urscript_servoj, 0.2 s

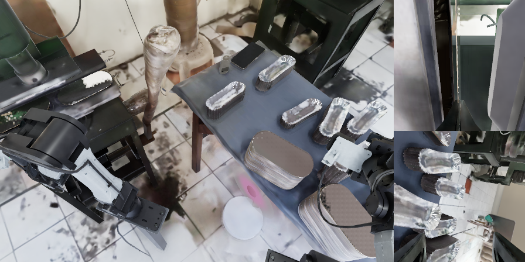R joints -3 47 51 -35 -1 -91, 288 -272 266, 86 -3 -52, 52 -2 86, 59. L joints 92 99 23 70 36 -87, 87 652 139, 56 82 -8, 4 7 100, 0. Camera -120 1 790, 49 19 -85, 36 -93 0
servoj([-0.0456, 0.8181, 0.8854, -0.6063, -0.0147, -1.5815]) # right
rq_move(101) # right
servoj([1.5985, 1.7297, 0.4055, 1.2292, 0.6232, -1.5192]) # left
rq_move(255) # left

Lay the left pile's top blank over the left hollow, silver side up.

rq_move(99) # right
servoj([1.5968, 1.7591, 0.3990, 1.2069, 0.6186, -1.4920]) # left
